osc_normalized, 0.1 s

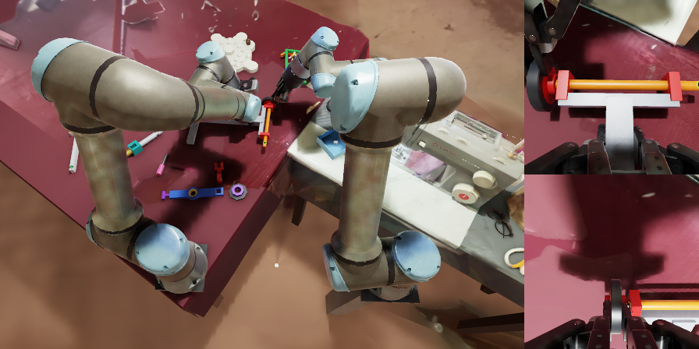R 603 35 65, 4 47 -88, -100 9 1, 13. L 524 118 45, -3 -35 -94, -100 8 0, 29. Camera -198 44 975, 47 3 -88, 3 -100 -1

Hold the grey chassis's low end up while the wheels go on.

[-0.004, 0.001, 0.000, 0.000, 0.000, 0.000, 1.00, 0.000, 0.000, 0.000, 0.000, 0.000, 0.000, 0.99]
